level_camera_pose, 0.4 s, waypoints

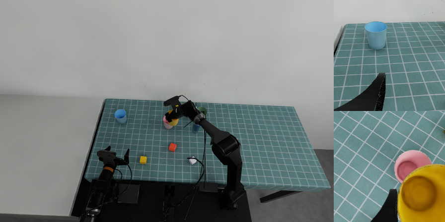R 64 896 592, -24 88 40, 85 0 52, 77. L -233 919 376, 17 36 92, 99 -3 -17, 100. Camera 1086, 2 82 57, 100 -3 0
R516724398476588540585500552077 L442730344517536592599497483100

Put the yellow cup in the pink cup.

R512724405475588540585500553065
